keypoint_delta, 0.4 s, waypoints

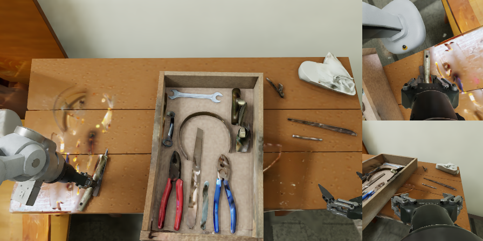R 390 824 199, -24 57 79, 96 0 29, 102. L -250 925 207, 25 97 3, -90 22 38, 25. Camera 943, 0 92 40, 100 0 0

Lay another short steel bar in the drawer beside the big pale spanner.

L500501499524495493478506512
